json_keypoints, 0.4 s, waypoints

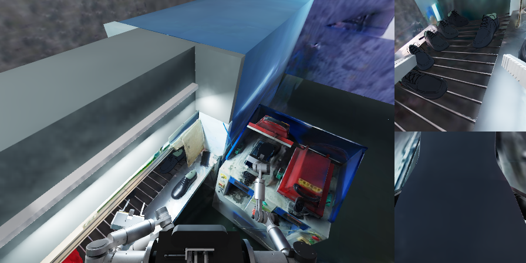R 690 -503 146, 63 -47 -62, -59 -81 1, 92. L 331 401 174, 94 -1 -35, -12 -95 -29, 92. Camera -52 8 1267, 68 0 -73, 0 -100 0
{"right": {"points": [614.5, -447.1, 219.8, 723.3, -458.3, 145.2, 657.2, -548.3, 145.9]}, "left": {"points": [219.1, 402.6, 216.1, 324.6, 348.1, 157.5, 338.3, 454.2, 190.4]}}

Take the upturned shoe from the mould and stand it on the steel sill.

{"right": {"points": [639.9, -465.1, 212.9, 748.8, -477.0, 138.6, 682.4, -566.7, 139.4]}}
